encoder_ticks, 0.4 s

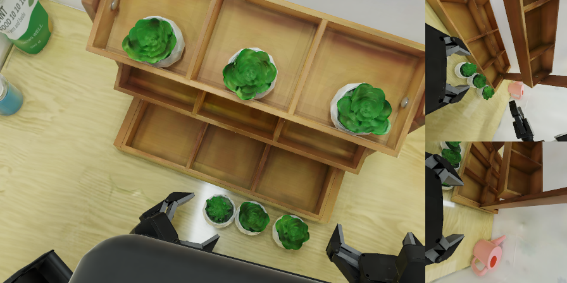R joints 57 -8 -3 -141 -6 29 5, 256 -224 146, 79 14 -59, 15 -99 -3, 107. L joints 50 22 -20 -129 -11 17 -14, 200 48 108, 61 -58 -54, -69 -72 0, 75. Camera 154 16 906, 22 6 -97, 26 -97 0
2693,1951,2014,444,1974,2377,2104,107,2614,2298,1820,577,1921,2239,1894,75

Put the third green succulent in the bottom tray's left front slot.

2693,1951,2014,444,1974,2377,2104,107,2588,2290,1812,629,1924,2211,1898,75
